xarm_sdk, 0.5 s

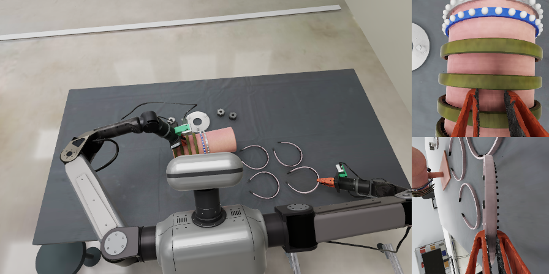R 227 -526 78, 40 79 -47, -19 -43 -88, 8. L 438 78 210, 5 -47 -88, -99 -12 0, 22. Camera -95 10 1200, 48 -3 -88, -10 -99 -2
right.set_servo_cartesian([227.4, -526.3, 77.6, -118.0, -1.3, -26.1])
right.set_gripper_position(68)
left.set_servo_cartesian([437.9, 77.5, 209.9, 179.8, -28.3, -83.1])
left.set_gripper_position(193)

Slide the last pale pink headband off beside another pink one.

right.set_servo_cartesian([221.8, -528.0, 30.9, -116.9, -0.1, -26.2])
right.set_gripper_position(0)
left.set_servo_cartesian([437.9, 78.4, 205.2, 179.9, -27.6, -82.9])
left.set_gripper_position(190)
